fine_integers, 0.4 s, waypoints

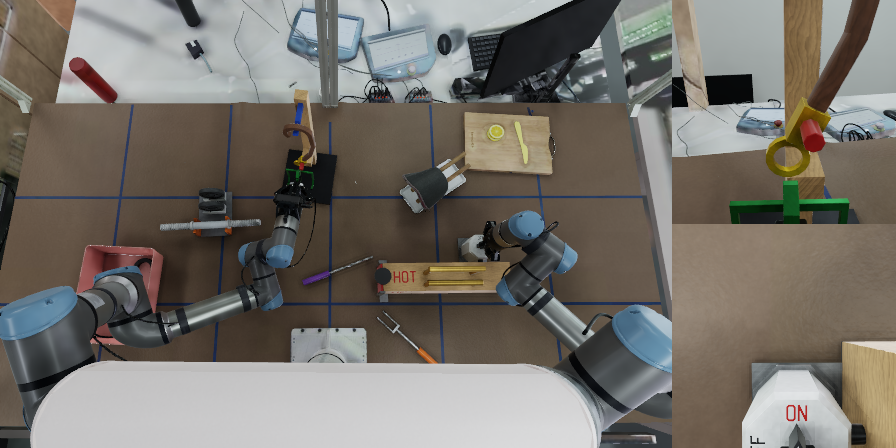R 387 -527 129, 0 2 -100, -100 0 0, 13. L 611 102 160, 93 -14 -34, -15 -99 0, 11. Camera 146 -32 1460, 23 0 -97, -1 -100 0
38708,-52684,12868,-22107,22129,123,1284,61099,10199,16001,25014,-1898,17493,1069

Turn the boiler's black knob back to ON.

38670,-52672,14274,-22136,22155,178,3012,61099,10199,16001,25016,-1869,17495,0
